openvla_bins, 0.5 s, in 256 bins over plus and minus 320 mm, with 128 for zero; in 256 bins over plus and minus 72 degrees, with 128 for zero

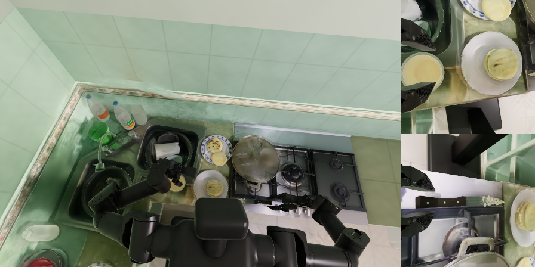R 427 428 1266, -58 30 76, 9 -90 42, 38. L -108 260 1198, 18 44 88, -24 89 -39, 60. Camera 1353, 2 -42 -91

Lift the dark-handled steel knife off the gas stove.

127 134 127 128 130 134 74 165 111 104 120 160 98 149
